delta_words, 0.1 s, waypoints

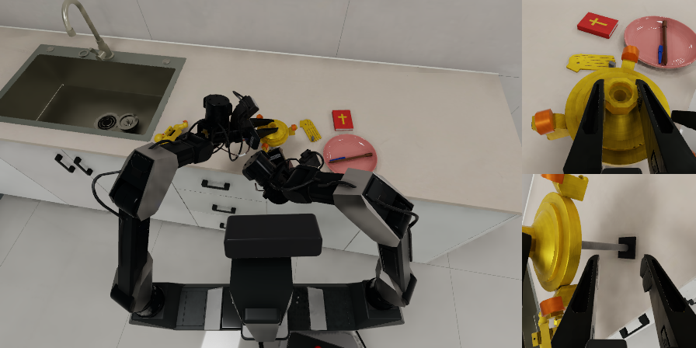R 48 706 464, 13 50 86, 43 75 -50, 32. L 16 651 536, 88 28 38, 39 -1 -92, 27. Camera 798, -2 87 50, 100 2 0

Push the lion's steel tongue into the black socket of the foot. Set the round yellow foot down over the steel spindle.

R right 1 tipaway 0 close 1 L down 15 tipaway 0 close 27
